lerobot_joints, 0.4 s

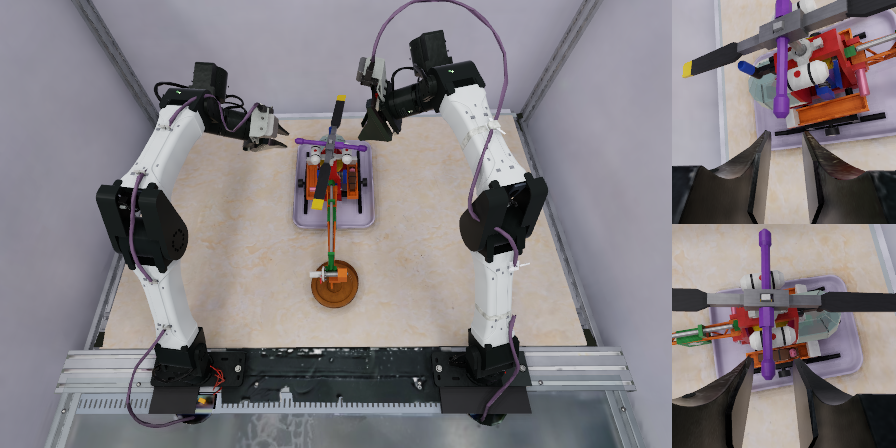R joints 15 125 135 -62 -51 -48, 463 -62 257, 16 85 -50, 98 -17 2, 34. L joints -7 119 116 -59 58 92, 469 121 223, 13 -88 -46, -87 12 -48, 26. Camera -114 -18 855, 49 2 -87, 0 -100 -2
{"right_j1.pos": 14.7, "right_j2.pos": 125.5, "right_j3.pos": 135.0, "right_j4.pos": -62.4, "right_j5.pos": -51.1, "right_j6.pos": -48.1, "right_grip.pos": 39, "left_j1.pos": -7.1, "left_j2.pos": 119.1, "left_j3.pos": 116.1, "left_j4.pos": -59.3, "left_j5.pos": 58.4, "left_j6.pos": 91.7, "left_grip.pos": 29}

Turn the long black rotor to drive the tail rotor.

{"right_j1.pos": 15.9, "right_j2.pos": 122.7, "right_j3.pos": 134.6, "right_j4.pos": -65.4, "right_j5.pos": -47.3, "right_j6.pos": -32.1, "right_grip.pos": 39, "left_j1.pos": -10.7, "left_j2.pos": 114.1, "left_j3.pos": 120.9, "left_j4.pos": -61.8, "left_j5.pos": 47.0, "left_j6.pos": 75.0, "left_grip.pos": 0}
